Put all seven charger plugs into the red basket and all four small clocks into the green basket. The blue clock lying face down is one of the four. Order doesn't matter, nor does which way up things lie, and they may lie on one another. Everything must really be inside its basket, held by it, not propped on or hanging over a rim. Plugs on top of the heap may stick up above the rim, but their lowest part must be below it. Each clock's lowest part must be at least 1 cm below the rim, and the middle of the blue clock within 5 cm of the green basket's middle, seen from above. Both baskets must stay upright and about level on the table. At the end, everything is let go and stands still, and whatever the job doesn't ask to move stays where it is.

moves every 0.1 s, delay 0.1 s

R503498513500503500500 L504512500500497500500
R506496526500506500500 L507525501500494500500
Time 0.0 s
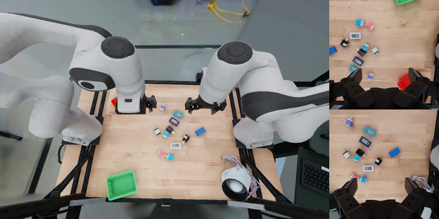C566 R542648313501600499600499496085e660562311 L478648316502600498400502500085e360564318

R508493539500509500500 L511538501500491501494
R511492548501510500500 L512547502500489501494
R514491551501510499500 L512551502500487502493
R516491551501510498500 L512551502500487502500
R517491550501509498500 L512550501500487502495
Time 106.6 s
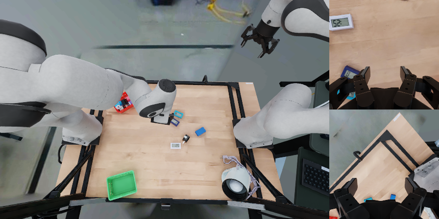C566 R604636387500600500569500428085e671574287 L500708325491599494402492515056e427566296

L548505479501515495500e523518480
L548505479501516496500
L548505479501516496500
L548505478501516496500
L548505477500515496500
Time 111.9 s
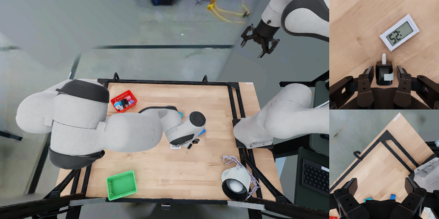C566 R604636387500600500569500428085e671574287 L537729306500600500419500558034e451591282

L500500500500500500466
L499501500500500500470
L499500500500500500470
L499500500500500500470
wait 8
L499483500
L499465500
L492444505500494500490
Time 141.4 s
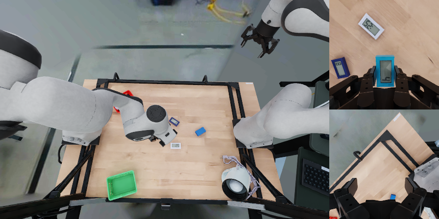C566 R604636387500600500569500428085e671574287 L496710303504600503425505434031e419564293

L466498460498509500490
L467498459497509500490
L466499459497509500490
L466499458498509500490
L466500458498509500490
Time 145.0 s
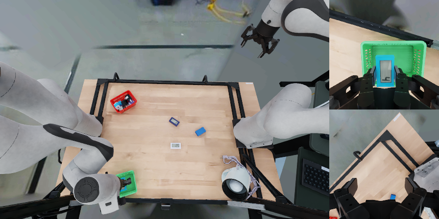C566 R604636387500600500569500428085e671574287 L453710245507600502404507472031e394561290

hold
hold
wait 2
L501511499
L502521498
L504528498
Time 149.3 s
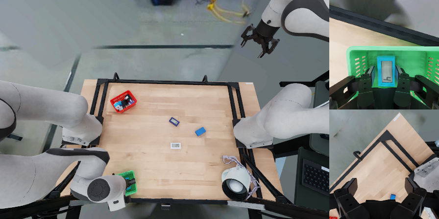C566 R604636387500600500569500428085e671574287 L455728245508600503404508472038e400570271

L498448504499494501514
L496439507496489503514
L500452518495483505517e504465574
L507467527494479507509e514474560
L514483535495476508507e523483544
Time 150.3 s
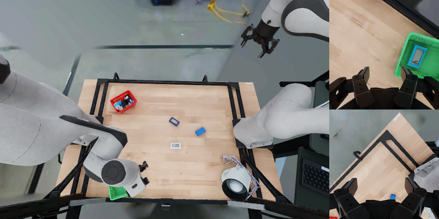C566 R604636387500600500569500428085e671574287 L474709261508600504421508440059e402562289

L532503522496477504500
L534503523497478503500
L536504525498479503500
L537504526498480503500
L537505527498480503500
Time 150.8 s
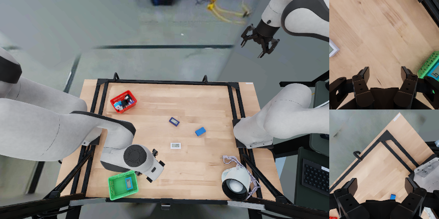C566 R604636387500600500569500428085e671574287 L487709271505600502441505419059e409564286

L538505527498480503500
L538505526498480503500
L539506525498480503500
L539507525498480503500
L539507525498479502500
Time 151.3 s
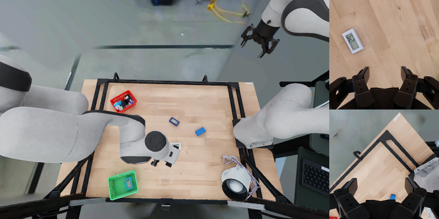C566 R604636387500600500569500428085e671574287 L502709282503600502463503407059e416568280

L539509524498479502500
L536510521498480502500
L528510515498483502500
L524512511498485502500e525517492
L519513507498487502500e523515494
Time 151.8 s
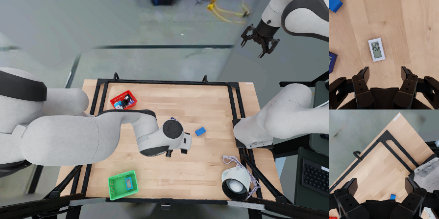C566 R604636387500600500569500428085e671574287 L514710292502600503482503402059e424574275

L517513505497488502500
L514511503497489502500
L512510502497491502500
L510510500497492502500
L509511499497492501500
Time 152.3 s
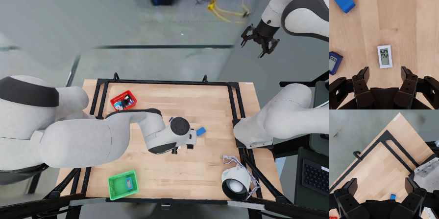C566 R604636387500600500569500428085e671574287 L519713295501600503492503400059e429578274

L508512499497492501500
L507513499497492501500
L506511498496493501500
L505509497496495501500
L503507496496496501500
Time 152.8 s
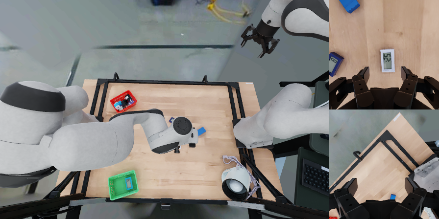C566 R604636387500600500569500428085e671574287 L521715297501600503497503400059e431580272

L502505495496497501500
L502505494496497501500
L502505494496497501500
L502504496497497501500
L501503498
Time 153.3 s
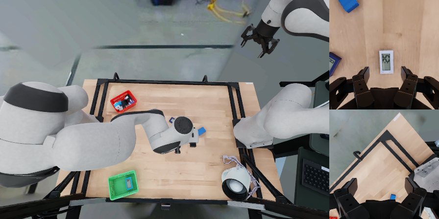C566 R604636387500600500569500428085e671574287 L521716296500600501499501400059e433581273

hold
hold
hold
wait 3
L500509500
L500518500
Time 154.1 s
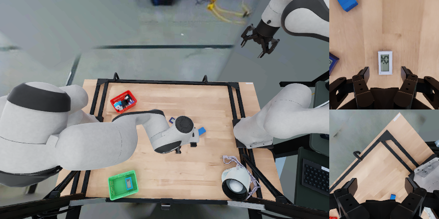C566 R604636387500600500569500428085e671574287 L521717295500600500500500400059e434582272

L500518501
L501521503
L503520504501502499500
L505516504501503498500
L506514504501503498500
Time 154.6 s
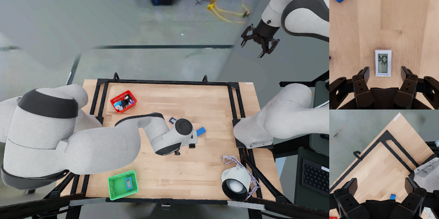C566 R604636387500600500569500428085e671574287 L520724294497600499502499400059e437585271

L506512504502503497500
L506511504501503497500
L505508504501503497500
L505508504501503497500
L505508504501503497500
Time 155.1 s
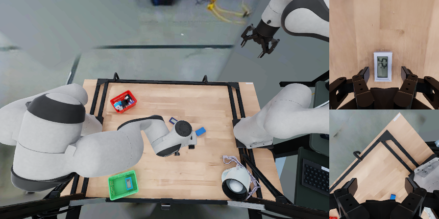C566 R604636387500600500569500428085e671574287 L520728294497600499502499400059e439588270

L505506504501503497500
L505505504501503497500
L505504504502503497500
L505503504501503497500
L505501504501503498500
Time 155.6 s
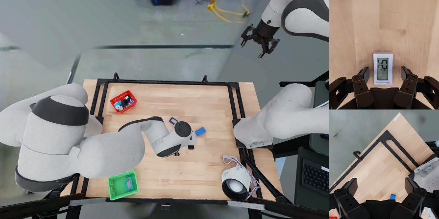C566 R604636387500600500569500428085e671574287 L520730294498600499502499400059e440589270

L505500504501502498500
L505499504501502498500
L504499504501502498460
L504499504501502498460
L502500503501502498460
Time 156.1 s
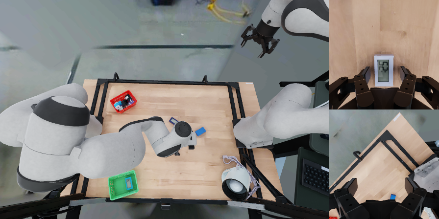C566 R604636387500600500569500428085e671574287 L521730295499600500501500400046e440589270

L501500501501501499460
L499501500500501500463
L498501500500500500467
L498501500500500500467
L498501500500500500467
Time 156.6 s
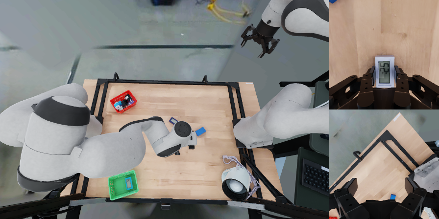C566 R604636387500600500569500428085e671574287 L522730295500600500499500400032e439588270

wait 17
L498483500
L498465500
L490447494500506501490
L481433487499512502490
L466439476498515503490
L455452470497516504490
L447470468497516505490
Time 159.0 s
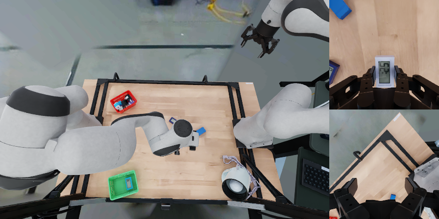C566 R604636387500600500569500428085e671574287 L520714292502600502484503401032e430580273

L444483469497517505490e464463532
L446489471498518504490e469468532
L448491473498519503490
L450491473498519502490
L451491473497519502490
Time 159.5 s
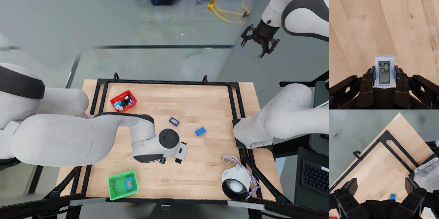C566 R604636387500600500569500428085e671574287 L503711281499600502463501407032e419570279

L452492473497519502490
L452493473497519502490
L452493473497520502490
L452493473497520502490
L452494472497519502490
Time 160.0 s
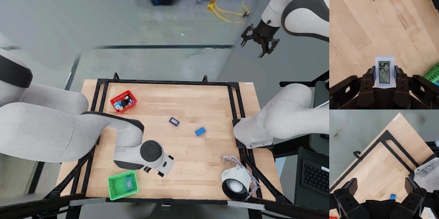C566 R604636387500600500569500428085e671574287 L486711269498600502439500421032e412564286

L452495472496519503490
L452495472496518503490
L452496472497517503490
L452496472497517503490
L452496471497517503490
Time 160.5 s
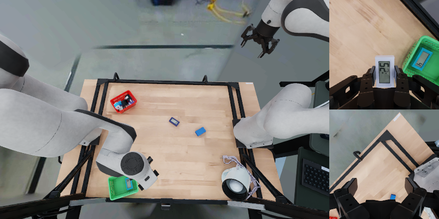C566 R604636387500600500569500428085e671574287 L473710260497600501423498437032e409561293

L452497471497516503490
L453497472497516503490
L453498472497516502490
L453498472497516502490
L455502473497516502490
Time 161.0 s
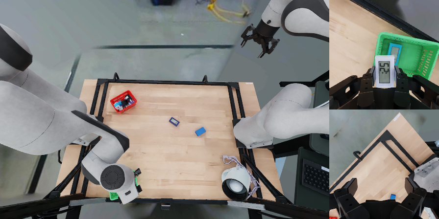C566 R604636387500600500569500428085e671574287 L458710249496600499410496457032e407559298

L457506475498515502490
L465514481499512502490
L474522488500509501490
L486528496501506500490
L496530501503504498490e487516451
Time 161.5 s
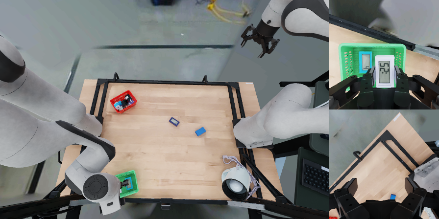C566 R604636387500600500569500428085e671574287 L444714241492600495405491470032e403560293

L503524502503502498490e494514462
L506519501
L506515499
L505512497
L504508496
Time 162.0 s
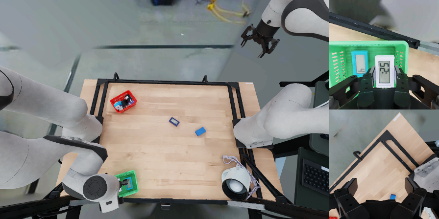C566 R604636387500600500569500428085e671574287 L444722243494600498404494471032e400565281

L503508496
L503508496
L503508496
L503508496
L503507496
